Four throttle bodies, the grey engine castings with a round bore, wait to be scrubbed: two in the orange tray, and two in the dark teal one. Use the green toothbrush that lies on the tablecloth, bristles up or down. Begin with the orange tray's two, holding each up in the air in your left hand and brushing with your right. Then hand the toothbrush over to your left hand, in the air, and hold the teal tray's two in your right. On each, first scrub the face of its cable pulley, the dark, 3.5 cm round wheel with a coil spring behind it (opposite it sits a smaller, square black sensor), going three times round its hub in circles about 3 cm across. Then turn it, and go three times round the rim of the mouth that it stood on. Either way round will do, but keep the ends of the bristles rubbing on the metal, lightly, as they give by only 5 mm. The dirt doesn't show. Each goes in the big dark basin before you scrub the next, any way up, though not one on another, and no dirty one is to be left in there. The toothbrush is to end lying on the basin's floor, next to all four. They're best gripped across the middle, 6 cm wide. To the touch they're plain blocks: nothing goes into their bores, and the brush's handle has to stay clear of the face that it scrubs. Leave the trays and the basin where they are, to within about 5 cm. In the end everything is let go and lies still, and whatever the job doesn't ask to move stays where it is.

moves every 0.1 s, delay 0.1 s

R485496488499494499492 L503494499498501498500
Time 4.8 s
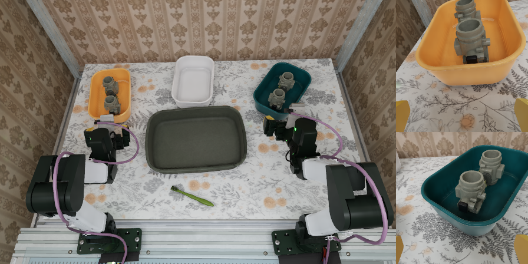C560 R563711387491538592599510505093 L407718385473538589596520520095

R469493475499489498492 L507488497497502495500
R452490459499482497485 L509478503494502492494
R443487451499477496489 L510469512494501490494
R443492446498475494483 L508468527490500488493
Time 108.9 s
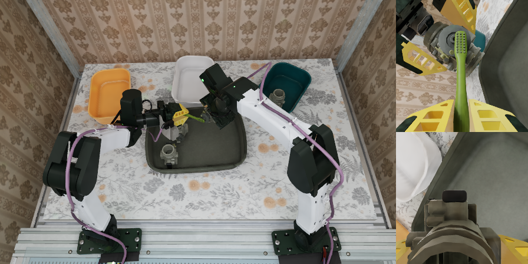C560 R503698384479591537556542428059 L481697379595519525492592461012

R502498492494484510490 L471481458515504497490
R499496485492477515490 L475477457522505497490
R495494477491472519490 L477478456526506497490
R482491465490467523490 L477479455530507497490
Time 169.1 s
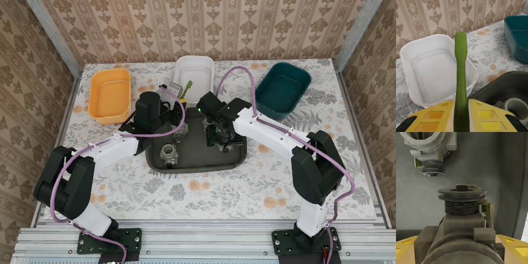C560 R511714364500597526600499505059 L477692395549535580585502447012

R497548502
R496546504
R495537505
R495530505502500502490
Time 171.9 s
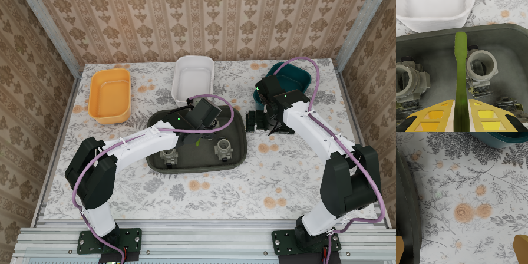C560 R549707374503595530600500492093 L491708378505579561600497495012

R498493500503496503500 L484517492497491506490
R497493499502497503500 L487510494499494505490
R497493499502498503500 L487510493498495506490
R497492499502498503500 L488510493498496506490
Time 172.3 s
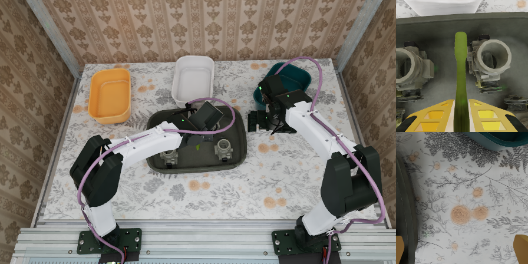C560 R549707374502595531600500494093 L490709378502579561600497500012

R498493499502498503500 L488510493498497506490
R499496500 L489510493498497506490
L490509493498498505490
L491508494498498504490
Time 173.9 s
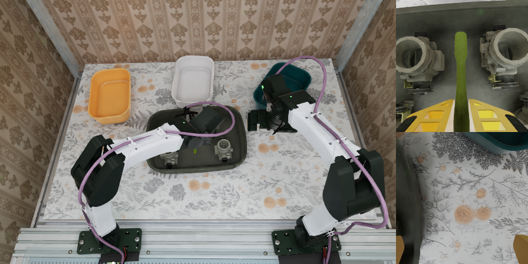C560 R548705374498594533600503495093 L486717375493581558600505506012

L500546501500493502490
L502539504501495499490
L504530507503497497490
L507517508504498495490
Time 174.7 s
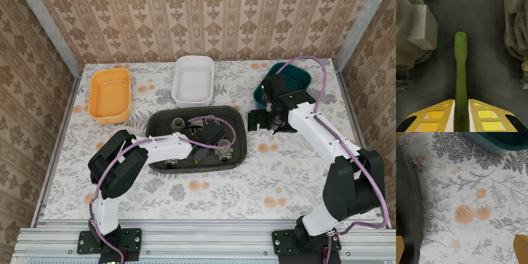C560 R548705374498594533600503495093 L486732374489582556599507510012

L503501505502499498490
L503501505
L503501504
L502501504501499499519
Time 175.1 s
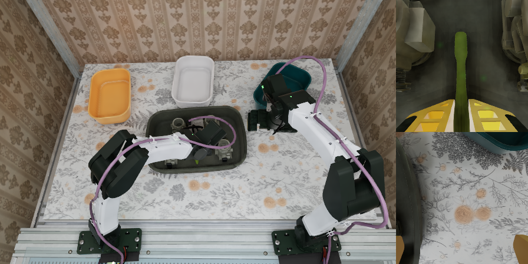C560 R548705374498594533600503495093 L486732375489581557599506510013

L501500503501499499519
L501499503501500499515
L501499502
hold
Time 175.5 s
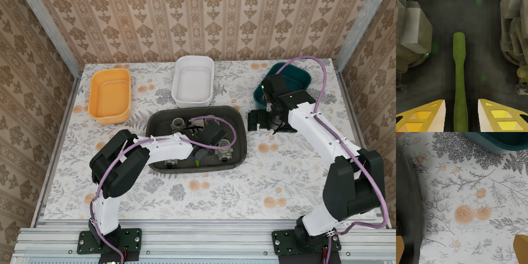C560 R548705374498594533600503495093 L487732376490581558599505511029

hold
L501475502501500499500
L503451503502500498500
L501432500502500498506
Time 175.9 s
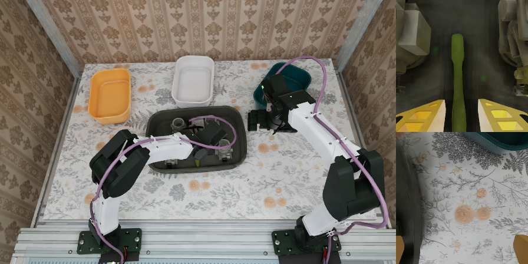C560 R548705374499594533600503495093 L487731376489581557599506511029

L498417498503500497506
L486417485501500499530
L475427472498500502527
L467443461496500504540
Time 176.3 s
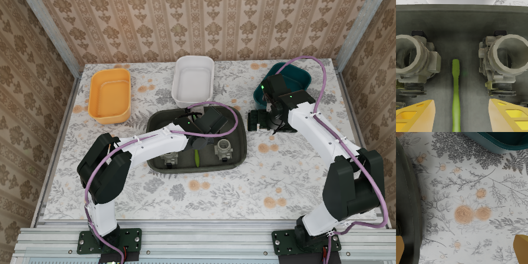C560 R548705374499595533600503495093 L485707374492580560599501511068

L464452456496500505528
L469463461497500504519
L472472467497500503506
L478486476497500504500
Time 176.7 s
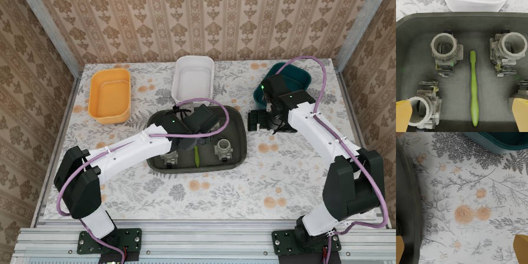C560 R548705374499595533600503495093 L480697366492580560599502511094

L484493483497500504500
L488495488498500503500
L491494490
L492494491
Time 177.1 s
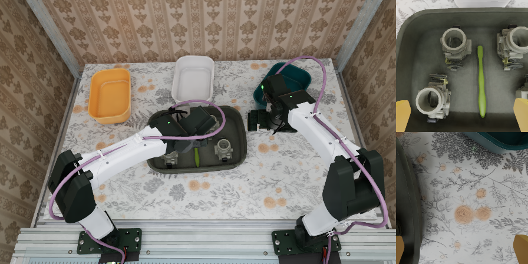C560 R548705374499595533600503495093 L478696365490580559599504511094

L492493491
L493494492
L495494495
L497497497
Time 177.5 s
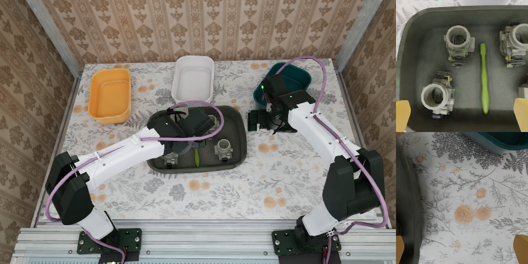C560 R548705374499595533600503495093 L476695363490581558599505511094

hold
hold
hold
hold
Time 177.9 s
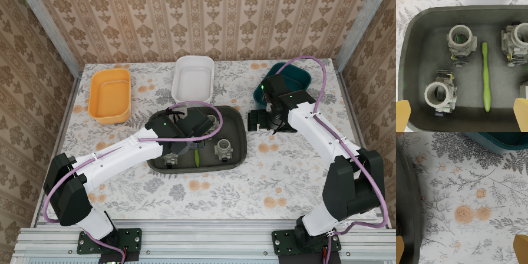C560 R548705374499595533600503495093 L476695362489581558599505511094

hold
hold
hold
hold
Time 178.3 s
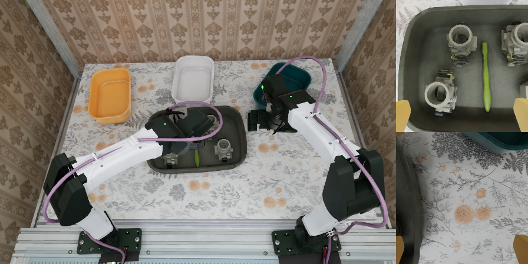C560 R548705374499595533600503495093 L476695362489581558599505511094

hold
hold
hold
hold
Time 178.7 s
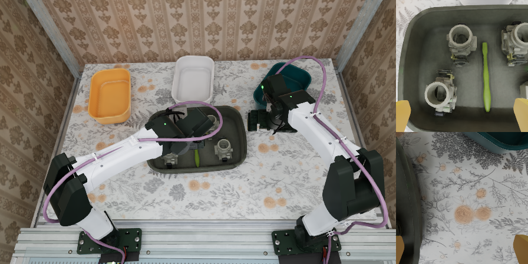C560 R548705374499595533600503495093 L476695362489581558599505511094

hold
hold
hold
hold
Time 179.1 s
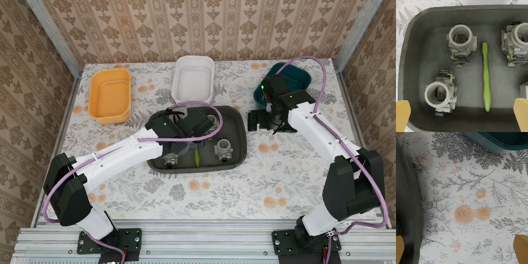C560 R548705374499595533600503495093 L476695362489581558599505511094

done
